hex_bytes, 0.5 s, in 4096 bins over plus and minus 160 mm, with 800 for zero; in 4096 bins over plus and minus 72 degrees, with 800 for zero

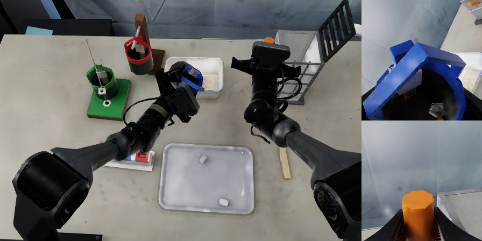R 204 624 513, 20 15 97, 98 -1 -20, 24. L -2 686 457, 49 21 85, 41 80 -43, 74. Camera 850, -2 90 44, 100 3 0

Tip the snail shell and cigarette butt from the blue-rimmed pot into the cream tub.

800800800800800800FFF6286D8C6C81B8E4BB6800
